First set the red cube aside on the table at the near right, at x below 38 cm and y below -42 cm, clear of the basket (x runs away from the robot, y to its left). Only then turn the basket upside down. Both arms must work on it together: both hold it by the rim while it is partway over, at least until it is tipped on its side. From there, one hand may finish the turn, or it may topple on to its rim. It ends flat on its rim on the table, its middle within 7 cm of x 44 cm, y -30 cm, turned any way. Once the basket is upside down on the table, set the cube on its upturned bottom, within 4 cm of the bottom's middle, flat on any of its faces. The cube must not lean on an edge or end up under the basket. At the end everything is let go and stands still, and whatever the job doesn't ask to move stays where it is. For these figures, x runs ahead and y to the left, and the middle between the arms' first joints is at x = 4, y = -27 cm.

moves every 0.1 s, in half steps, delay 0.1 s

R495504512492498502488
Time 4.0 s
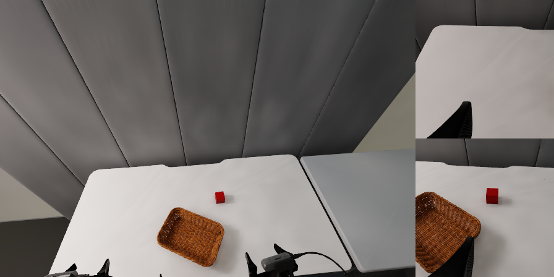C546 R545681300473545585596508526100 L407682291490548587599496513100

R491508526482496503488
R483516551468494502494
R474516573460492504500
R467518592458494504500
R460520604458494502500
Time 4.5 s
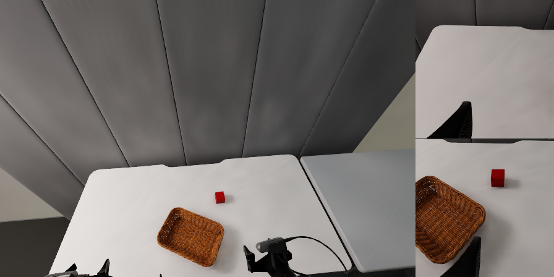C546 R542686307470562572595514527090 L407682291490548587599496513100

R455528618462498496500
R455536628465500490500
R456548636469500484500
R454556642469500482500
R452570645471502480500
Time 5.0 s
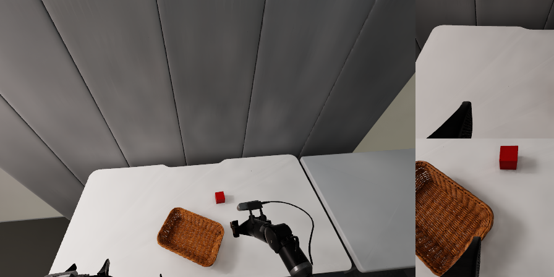C546 R532696333473585546595517525090 L407682291490548587599496513100

R452578647473504478500
R454590646477506477500
R454596644479506477500
R459594628483508479500
R463592614487508481500
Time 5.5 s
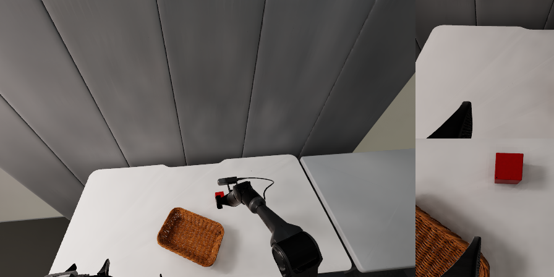C546 R522716363489595529598506519090 L407682291490548587599496513100

R475572585491506485500
R482554563495506488500
R492528534496504492500
R497512516
R502504504
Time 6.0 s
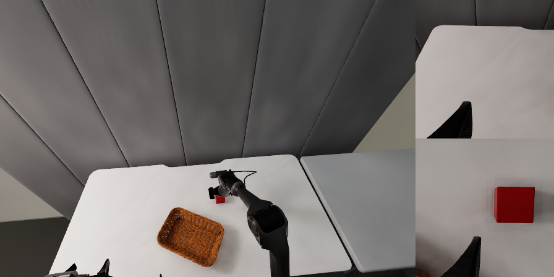C546 R518726375496597525599500515090 L407682291490548587599496513100

hold
hold
hold
hold
hold
hold
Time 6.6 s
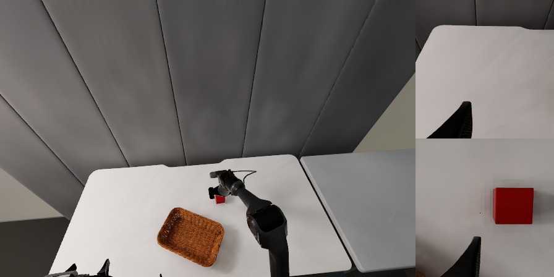C546 R518727375497597524599499515090 L407682291490548587599496513100

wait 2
R498512506
R497524512
R495546520
R494560530
R492572536
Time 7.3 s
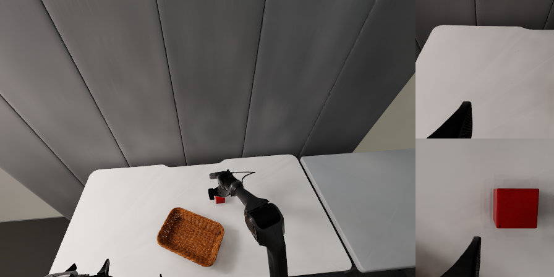C546 R517733377498597522599499515090 L407682291490548587599496513100

R492576536504498502500
R496566532
R498554528
R501538524
R501528522506500502500
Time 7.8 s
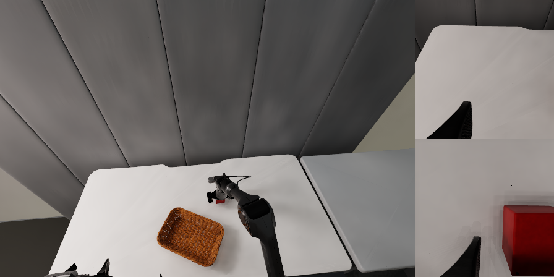C546 R516748380498598522599499516090 L407682291490548587599496513100

R501514518
R503504516
R503498512
R503496512
R503498510
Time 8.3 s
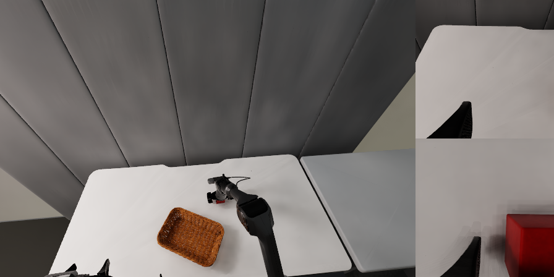C546 R516750381498597522599499517090 L407682291490548587599496513100

R503498510
R504498508
R502498504
hold
hold
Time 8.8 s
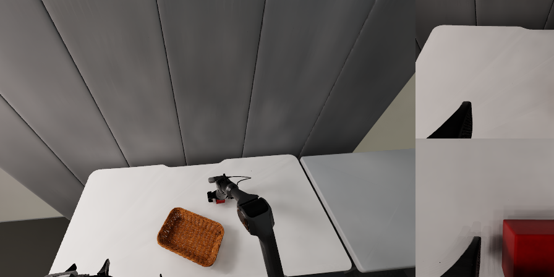C546 R516750383497597524599499516090 L407682291490548587599496513100

hold
R500500500500500500460
R500500500500500500460
R500500500500500500460
R500500500500500500460
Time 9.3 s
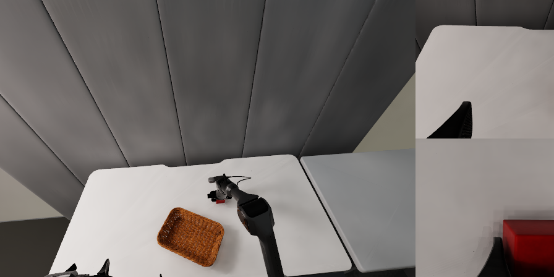C546 R516750383497597524599499516045 L407682291490548587599496513100

R500500500500500500460
R500500500500500500460
R500500500500500500460
R500500500500500500460
R502476498504498502490
R502450496508498504490
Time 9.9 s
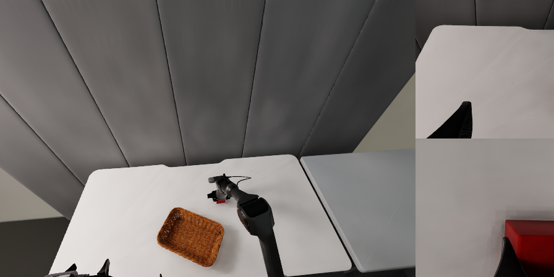C546 R516749383497597524599499516041 L407682291490548587599496513100

R532440464506498504490
R560440435502502504490
R588464403498504502490
R603486384494506500490
R607496376496506500490
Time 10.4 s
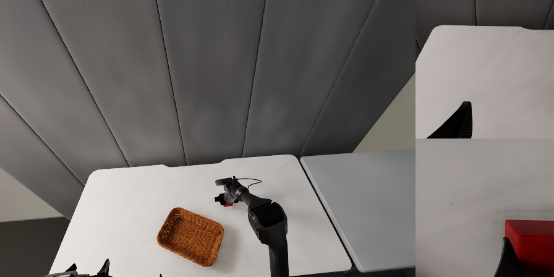C546 R530740369497597525599499516041 L407682291490548587599496513100

R607496374500506500490
R596508389502508500490
R584520403502508500490
R554536439502506502490
R528544468
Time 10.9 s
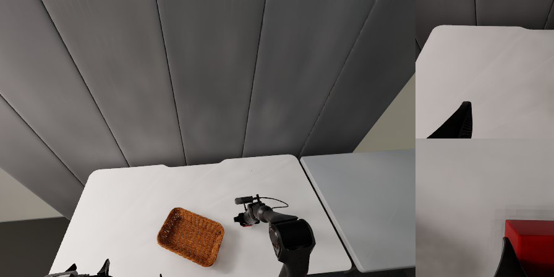C546 R550743346499597524599498512041 L407682291490548587599496513100

R507540490
R500538494
R500526492
R500516492
R501510490
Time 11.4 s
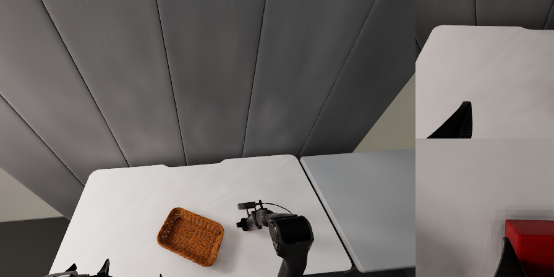C546 R550748346498596526599499512041 L407682291490548587599496513100

R501508490
R501508490
R501508490
R500506492
R500504494
hold
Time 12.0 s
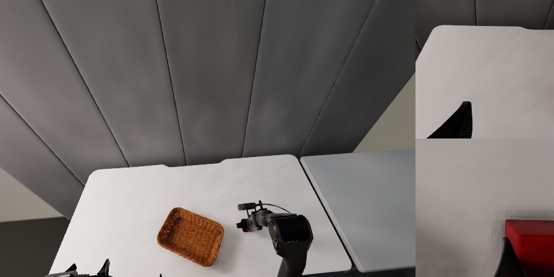C546 R550749345498597525599499511041 L407682291490548587599496513100

hold
hold
hold
R500500500500498500530 L511506513490506499470
R500500500500498500530 L521514525480512497470
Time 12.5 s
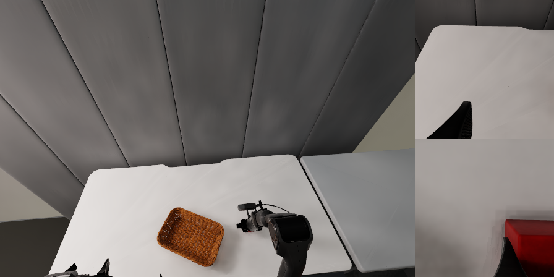C546 R550749345498597525599499511043 L407682291491548587599496513093

R500480494498496500525 L539526550464524496483
R501460488494496500506 L554532567454530491500
R489422479488488501500 L569538582451536489500
R477392477486480501500 L575542588449538487500
R426392492484460507500 L579550593451536487500
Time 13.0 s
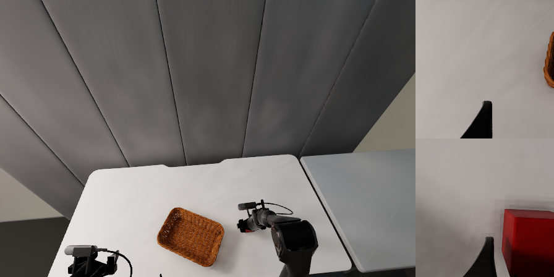C546 R550740342497598521599500516070 L417691303509576565600493495071

R382406503481442511500 L581556595453534487500
R347426513479426515500 L579568595455530487500
R337438519479420515500 L579578595457530490500
R335464517479416513500 L579594595461530490500
R335482513479414513500 L579606593463530490500
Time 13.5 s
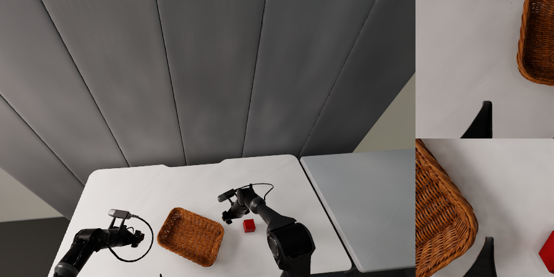C546 R521726348483598504580512559070 L432708322525593528596481478071

R345502509483422513500 L571606586471526488500
R357514510487430511500 L566598578481522489500
R389516506493448510500 L553578559490514491500
R416510501497462510500 L542558544496510494500
R452502497498478508500 L525532525498504496500
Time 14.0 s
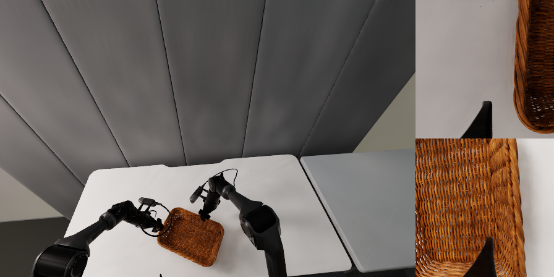C546 R495730351478597488546521586070 L444728336533594509590471468071

R474494497498490504500 L513512513
R488490495498494502500 L508502504
R492490494 L508500502
R494490494 L506500500
R494490494 L506502500
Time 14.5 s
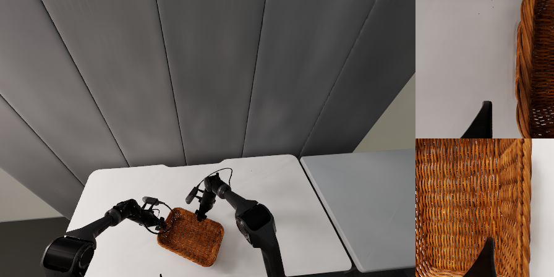C546 R493731351477596487543522587070 L445729338534594509590471468071

R494492496 L506502500
R494494496 L504500500
R496496498
hold
hold
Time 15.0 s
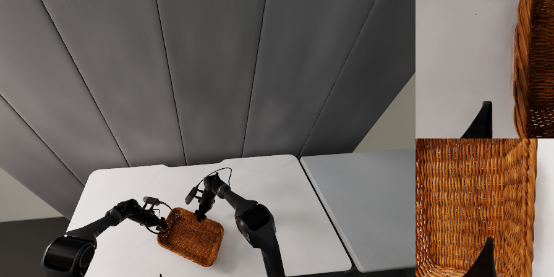C546 R492730350477596486542523588070 L445729338534593509590470468071

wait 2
R500510498496498500500 L502512500498502500500
R498522496492496498500 L506524500496504500500
R496542492488492495500 L512546501492504500500
R497560488484490493500 L516558501490506499500
R495564484486492493500 L518560501492504500500
R491560483488494495500 L520556501
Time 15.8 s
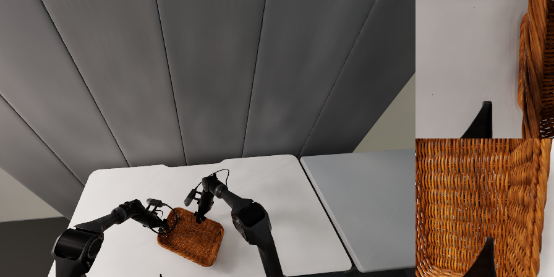C546 R491738349480596478538528588070 L448738338535594503589468467071

R493546488494496498500 L518544503
R492536492 L514534503
R494524498 L508520500
R498516500 L502510498
R502514500 L500504498
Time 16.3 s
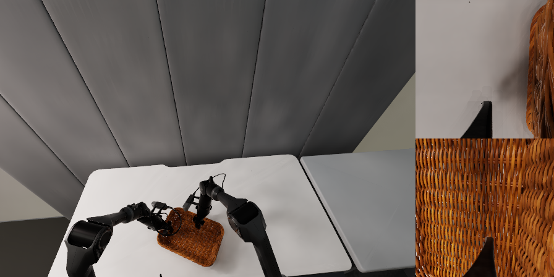C546 R490743347481595475536530588070 L450744339535594503589468467071

R504512498 L498502496
R504512498 L498502496
R504512498 L498502496
R502510498 L498502496
R502506500 L498502496
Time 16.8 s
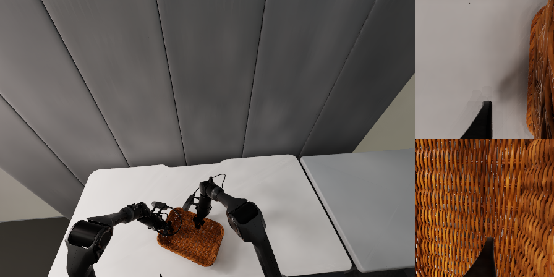C546 R490744347481595475537530588070 L450744339535594503589468467071

L498502496
L498502496
L498502496
hold
hold
hold
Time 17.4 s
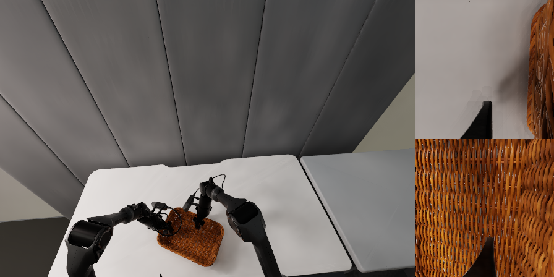C546 R490744347481595475537530588070 L450745338535594502589468467071

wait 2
R500500500498500500460 L500500500500502500460
R500498500500502500460 L500498502500502500460
R500498500500500500460 L500498502500500500460
R500496500500500500473 L500498502500500500462
R500496500500502500486 L500498504500500500475
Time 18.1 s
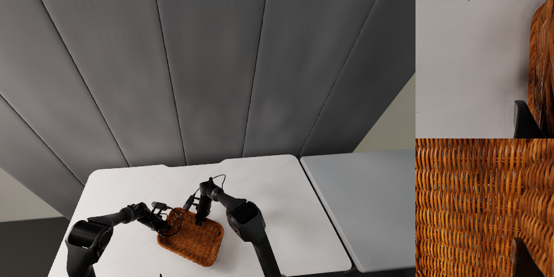C546 R490745347481595475537531588018 L451745338535594502588468467017

R500498502500500500493 L500500504502502500484
R500496502500502500493 L500498504502502500484
R500496502500502500493 L500498506502502500484
R502492506502504502490 L499490512504504500490
R501488510506508502490 L501484522508508500490
R503480516510514505490 L502470536514512501490
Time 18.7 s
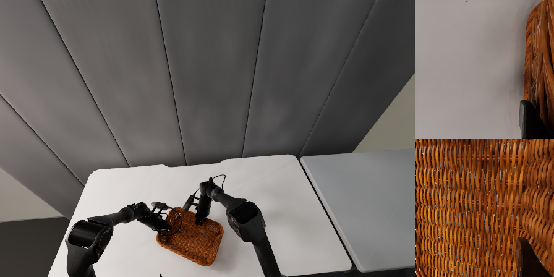C546 R490744347481595475538531587017 L451744339536593502588467466016

R503472522514518507490 L499460548518518501490
R502464530519524511490 L500444564524522503490
R502456538523528513490 L502430574530526504490
R503452544527532516490 L505416584536530506490
R503446548529536518490 L509406591538534508490
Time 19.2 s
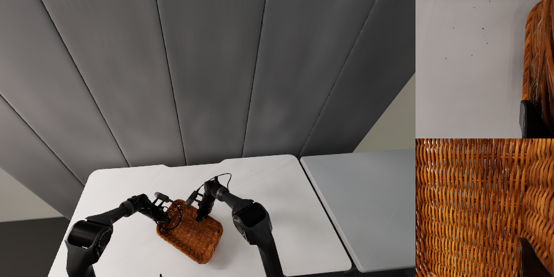C546 R491737352472595489549524584016 L451736350534594509581476447016

R505446550531538520490 L513400593541536510490
R507448550531540520490 L517396591543536512490
R509454549531540520504 L525398588543536512490
R511456551531542518500 L529400586543536512490
R513462551531542518500 L535404582543536514490
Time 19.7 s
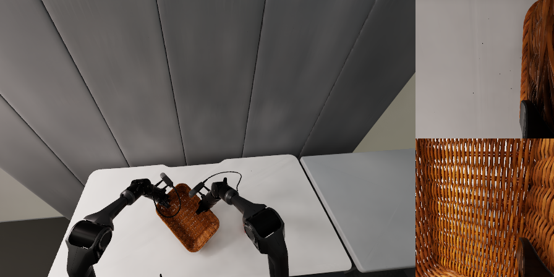C546 R491727361461590519566513574015 L453719369530592527563502423015

R515464551531542520500 L540406578545534515490
R517468553533542520500 L546408575547534515490
R517470553533540520500 L548410571547534515490
R519472557535540522500 L552412567551534515490
R523472561537538522500 L556414565553534515490
